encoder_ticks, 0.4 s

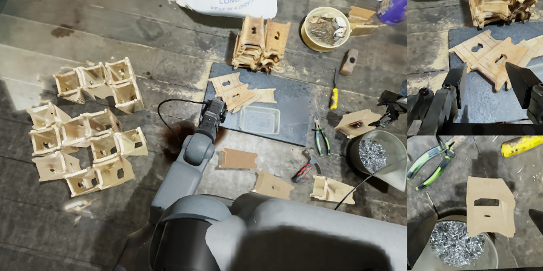R joints -10 36 -35 64 -5 -23 -71, 511 -433 210, 3 5 -100, 95 -32 1, 101. L joints 91 -70 -25 -115 -19 29 -5, 421 209 221, 80 -12 -59, -14 -99 2, 45. Camera 86 226 1069, 21 2 -98, 21 -98 3
1932,2461,1653,2771,1993,1784,1239,101,3086,1251,1766,743,1836,2374,1989,45

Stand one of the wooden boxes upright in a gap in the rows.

1950,2462,1627,2758,1988,1778,1244,101,3086,1251,1766,743,1836,2374,1989,44
